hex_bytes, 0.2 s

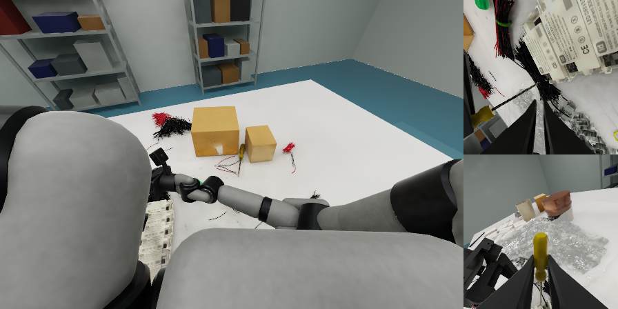R -298 440 303, -99 6 13, 14 37 92, 17. L -319 500 250, 10 79 60, -30 60 -74, 9. Base. Camera 574, 1 73 69, 100 -1 0

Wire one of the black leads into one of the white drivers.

8397E28017FD808808FFF7F57D17BF800800800EA1800800800
